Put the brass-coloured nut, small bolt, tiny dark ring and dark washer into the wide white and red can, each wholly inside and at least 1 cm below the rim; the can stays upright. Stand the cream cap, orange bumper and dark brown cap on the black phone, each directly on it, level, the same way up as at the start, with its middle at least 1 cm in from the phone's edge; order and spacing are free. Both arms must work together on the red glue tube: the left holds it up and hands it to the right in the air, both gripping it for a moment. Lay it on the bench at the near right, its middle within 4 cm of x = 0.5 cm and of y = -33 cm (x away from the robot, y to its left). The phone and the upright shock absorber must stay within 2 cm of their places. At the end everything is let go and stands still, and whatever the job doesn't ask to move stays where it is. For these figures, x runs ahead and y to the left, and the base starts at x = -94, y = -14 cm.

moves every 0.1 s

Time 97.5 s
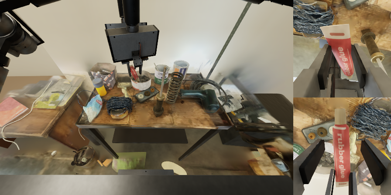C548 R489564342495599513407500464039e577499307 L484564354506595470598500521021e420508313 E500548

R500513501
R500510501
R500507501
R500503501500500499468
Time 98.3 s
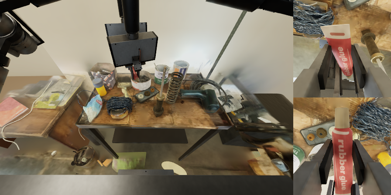C548 R489568343496599514406501465018e577501309 L484564354506595470598500521021e420508313 E500548

hold
hold
hold
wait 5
L500500500500500500523
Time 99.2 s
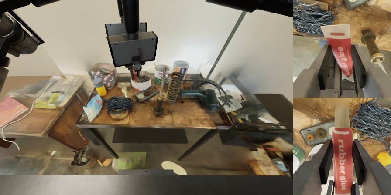C548 R488568343496599514406501465018e577501309 L484564354506595470598501521021e420508313 E500548

L500500500500500500523
L500500500500500500506
hold
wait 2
L498490503
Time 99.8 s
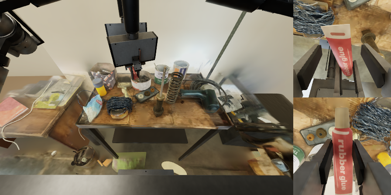C548 R489568343496599514406501465018e577501309 L484564354506595470598501521044e420508313 E500548

L496479507501501500500
L488475511504503498500
L481474513506505497500
R510493504499505500490 L466479514510507495500
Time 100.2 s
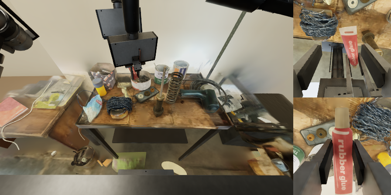C548 R489567343496599513406501466018e578501309 L477554359508597476599496514043e416504311 E500548

R520486508497510500490 L455486514515510494500
R534480511496517501490 L454484512515510495500
R546476512496522500490 L458481512513509496500
R556479507497524500490 L469485510510507497500
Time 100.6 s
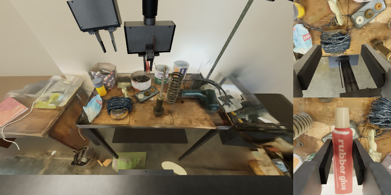C548 R506559347499600508400499493018e588498308 L459547364512599495599488498043e392497307 E500548

R560484501498526501490 L479490507507504498500
R561496491499527501490 L489495503504502499500
R560508482500527501490 L497499500
R552522475500526501490
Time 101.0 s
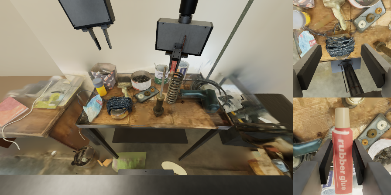C548 R531560341500600506406498535018e612493304 L455546366514599500599486495043e385496305 E500548

R544532470501526501490
R537542470500525501490
R530548471498524502490
R523554476498523502490
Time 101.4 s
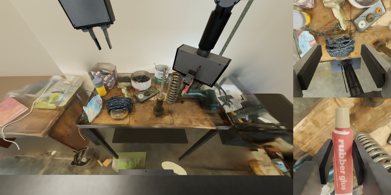C548 R545579329500600506427496568018e629494300 L455546366514599500599486495043e385496305 E500548

R520558480497522502490
R516559483496521502490
R513561485496521502490
R510557488496518501490
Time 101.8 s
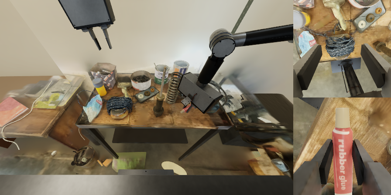C548 R551605322497600501453497588018e634500302 L455546366514599500599486495043e385496305 E500548

R508553490496514500490
R505539494498509500490
R503526496498505500490
R501516498499503500490
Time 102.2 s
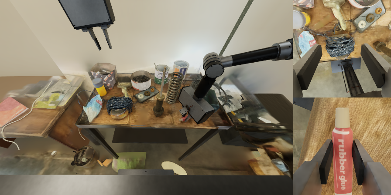C548 R553619320497600499464500593018e633505306 L455546366514599500599486495043e385496305 E500548

R500510499
R500505499500500500518
R500501499500500500518
hold
